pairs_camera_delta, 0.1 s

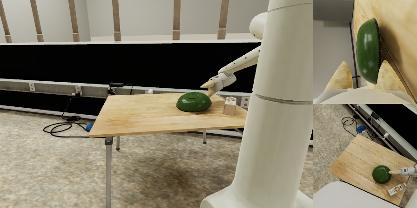R 273 -63 1019, -75 47 -47, 22 85 49, 80. Camera 332, 0 -95 -31

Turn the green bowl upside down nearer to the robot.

position x=+9 y=+6 z=+10 rotation rx=-0.1 ry=+0.2 rz=-0.4 grip=+1
